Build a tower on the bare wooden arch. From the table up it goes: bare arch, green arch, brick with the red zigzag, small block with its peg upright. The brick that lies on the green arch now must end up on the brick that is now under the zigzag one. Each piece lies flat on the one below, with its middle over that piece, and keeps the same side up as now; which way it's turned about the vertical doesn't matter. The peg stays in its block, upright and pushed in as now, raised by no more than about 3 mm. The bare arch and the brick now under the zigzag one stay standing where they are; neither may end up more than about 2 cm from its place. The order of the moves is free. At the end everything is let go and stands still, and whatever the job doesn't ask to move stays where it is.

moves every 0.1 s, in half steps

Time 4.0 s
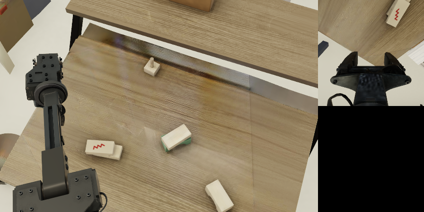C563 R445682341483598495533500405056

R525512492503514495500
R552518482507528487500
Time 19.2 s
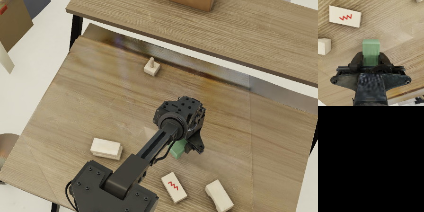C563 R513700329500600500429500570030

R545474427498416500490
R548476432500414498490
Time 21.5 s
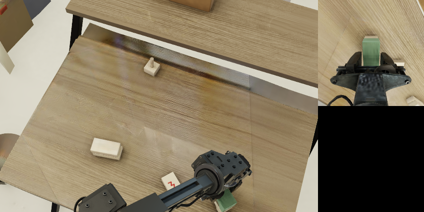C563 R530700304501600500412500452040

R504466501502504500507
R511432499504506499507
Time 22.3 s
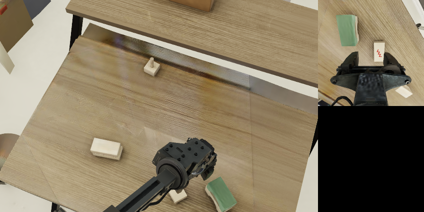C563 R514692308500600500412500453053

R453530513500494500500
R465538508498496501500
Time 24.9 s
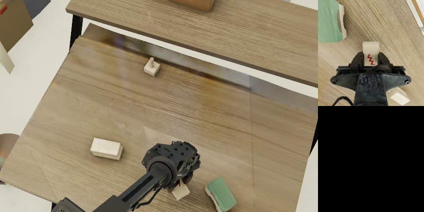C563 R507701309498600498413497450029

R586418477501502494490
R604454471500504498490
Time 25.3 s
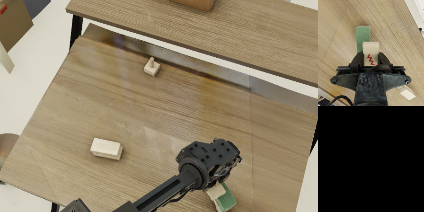C563 R524689306500600500413500450029

R552508480500504498490
R544512489501504494490
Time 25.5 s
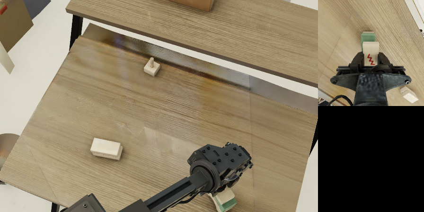C563 R529691304500600500413500451029

R521518491500502498490
R501524490498500501490
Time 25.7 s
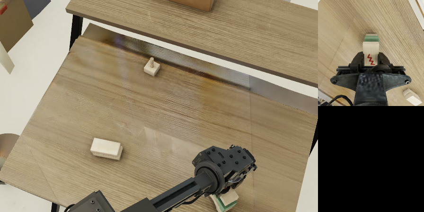C563 R530693304501600500413501452029

R498514491
R501504494
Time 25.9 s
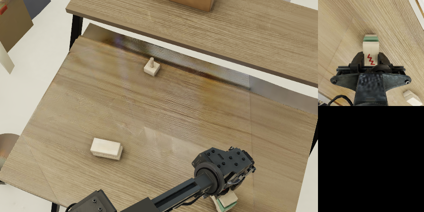C563 R530694304500600500413500452029

R503500497
R505498497
R505498497
R503500497
R503500497
R503498497
R503498497
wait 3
R500506500
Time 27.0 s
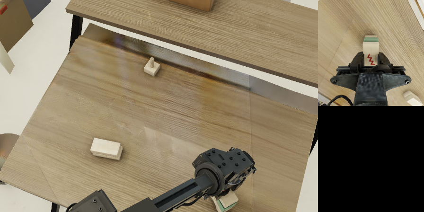C563 R530694303500600500412500452029

R500510500
R500508500500498500514
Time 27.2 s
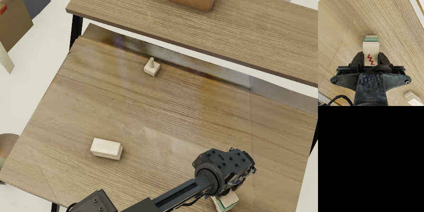C563 R531694303501600500413501451030

R498506500500498502512
R499502498500500502508
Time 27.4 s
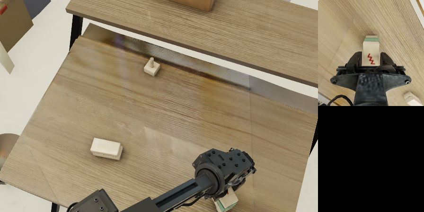C563 R531695303501600500413501451039

R500502498
hold
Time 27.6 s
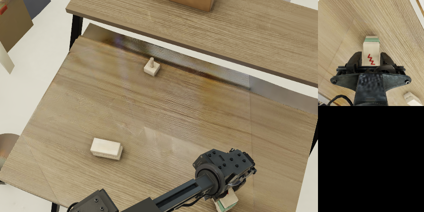C563 R531695303501600500413501451039

hold
R495470513502504500507
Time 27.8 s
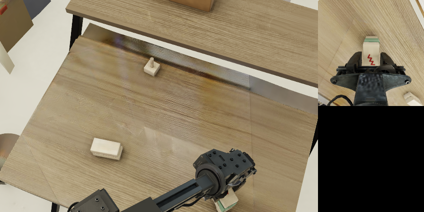C563 R530695303500600499413499451041

R490438524506506500507
R475456558510516502511
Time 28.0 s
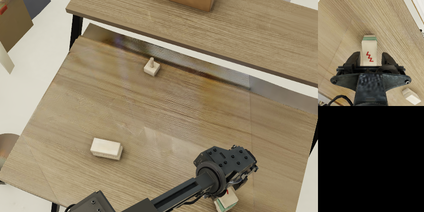C563 R530690304499600500410499456047

R463482588513528505508
R445498618519532507500
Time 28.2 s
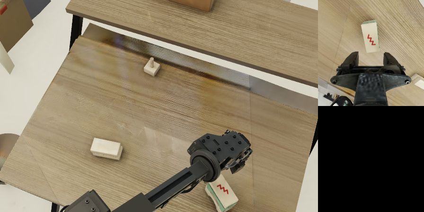C563 R528688311499600505406501465052

R439500635522534504500
R433500642524534504500
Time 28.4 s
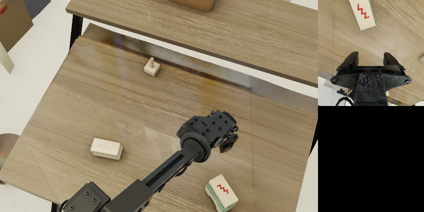C563 R523689323499599512402501481053

R427502640524534504500
R428506636520534501500
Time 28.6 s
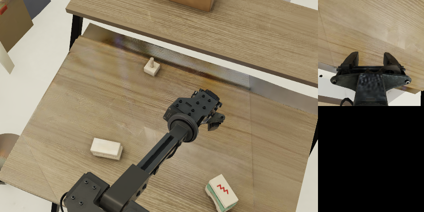C563 R516689339501597522400501502053

R428508634519532499500
R425508633519532499500
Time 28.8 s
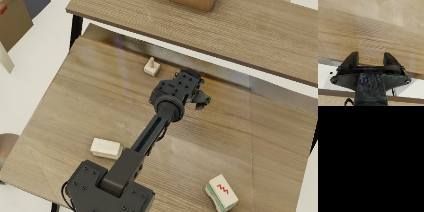C563 R512689349504596528401501514053

R421510633519534499500
R423514623516532496500
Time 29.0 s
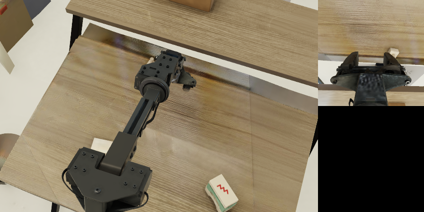C563 R506689365512593534406500533053

R424518613512528495500
R434518588509522496500
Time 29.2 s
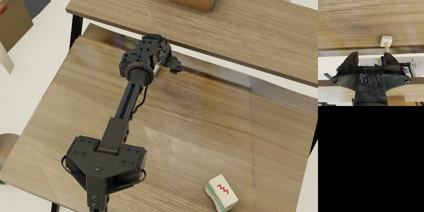C563 R502690374518591537409500542053

R448518567507514498500
R464516544503510497500
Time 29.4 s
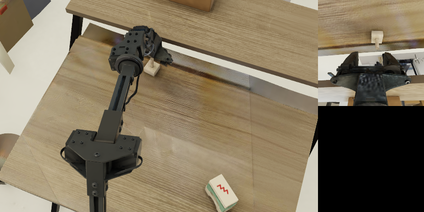C563 R497691382522590538413500549053

R476514531503508497500
R483522516
